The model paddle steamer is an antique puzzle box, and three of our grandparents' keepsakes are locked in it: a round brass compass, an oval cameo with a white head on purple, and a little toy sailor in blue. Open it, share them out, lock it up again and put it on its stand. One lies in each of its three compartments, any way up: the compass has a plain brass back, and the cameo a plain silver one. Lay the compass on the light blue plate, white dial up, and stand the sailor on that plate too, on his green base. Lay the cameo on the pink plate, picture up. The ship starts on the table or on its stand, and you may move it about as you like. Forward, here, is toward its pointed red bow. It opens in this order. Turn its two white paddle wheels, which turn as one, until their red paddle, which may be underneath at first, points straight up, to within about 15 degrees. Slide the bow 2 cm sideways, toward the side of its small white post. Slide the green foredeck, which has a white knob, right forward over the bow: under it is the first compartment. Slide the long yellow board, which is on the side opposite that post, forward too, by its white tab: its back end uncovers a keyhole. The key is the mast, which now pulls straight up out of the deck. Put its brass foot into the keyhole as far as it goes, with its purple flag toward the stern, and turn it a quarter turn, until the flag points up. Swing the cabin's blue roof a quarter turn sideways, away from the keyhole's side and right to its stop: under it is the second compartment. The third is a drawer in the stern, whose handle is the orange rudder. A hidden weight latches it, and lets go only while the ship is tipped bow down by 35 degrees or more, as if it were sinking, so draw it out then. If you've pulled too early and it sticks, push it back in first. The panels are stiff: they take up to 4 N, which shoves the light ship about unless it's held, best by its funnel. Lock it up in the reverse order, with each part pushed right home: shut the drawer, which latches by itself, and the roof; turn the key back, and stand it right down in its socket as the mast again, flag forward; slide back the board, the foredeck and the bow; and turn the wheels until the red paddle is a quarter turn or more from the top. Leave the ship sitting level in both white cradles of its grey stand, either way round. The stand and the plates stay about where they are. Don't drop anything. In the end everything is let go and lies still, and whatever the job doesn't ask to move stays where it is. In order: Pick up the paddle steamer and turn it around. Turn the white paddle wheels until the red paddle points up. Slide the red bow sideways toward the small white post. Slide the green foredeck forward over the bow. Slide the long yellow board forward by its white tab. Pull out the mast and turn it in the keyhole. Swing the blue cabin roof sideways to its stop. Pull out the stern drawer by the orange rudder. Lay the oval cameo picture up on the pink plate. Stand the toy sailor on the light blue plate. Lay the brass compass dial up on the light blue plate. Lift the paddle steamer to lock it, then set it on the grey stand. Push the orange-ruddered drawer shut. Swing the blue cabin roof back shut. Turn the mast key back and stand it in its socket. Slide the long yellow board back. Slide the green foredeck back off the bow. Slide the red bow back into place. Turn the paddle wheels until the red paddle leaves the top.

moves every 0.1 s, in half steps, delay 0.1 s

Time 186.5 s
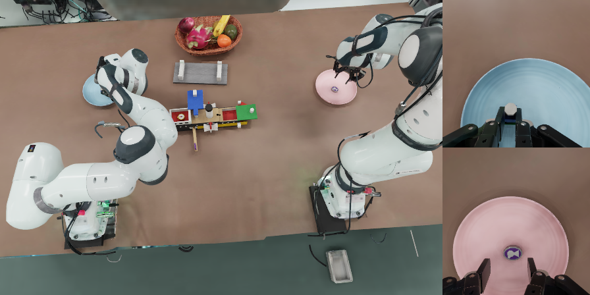C570 R640762430500600500581500441048e626615345 L357772421430572499499500600014e441690312

L504498498
L504498498
L504498498
L504498498
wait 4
L500502498
L500506498
L500516498e497478512
L502524498e495476516
L502534500
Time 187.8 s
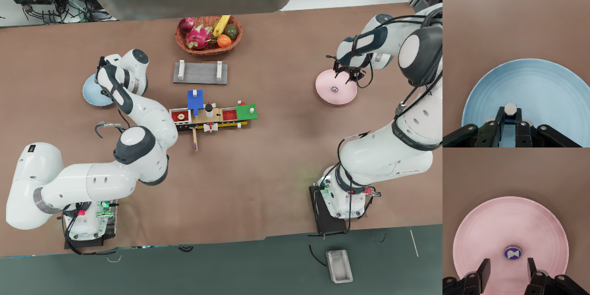C570 R640762430500600500581500441048e626615345 L357772420429571500500500600014e441689312

L504540500
L502534502
L502528504e492472527
L504522506e492472525
L506518506500498494490
